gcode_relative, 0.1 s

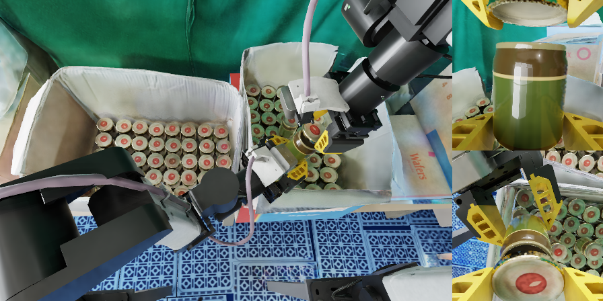R 264 -169 539, -3 28 -96, 99 12 1, 48. L 258 -147 462, 52 -85 5, -85 -52 -6, 48. Camera 53 5 888, 46 -5 -89, -5 -100 3

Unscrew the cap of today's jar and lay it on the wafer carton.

T1 G91 G1 X0.5 Y-2.2 Z0.4 A-0.1 B0.0 C-0.3 S3.1
T2 G91 G1 X0.0 Y0.0 Z0.0 A0.0 B0.0 C0.2 S3.7
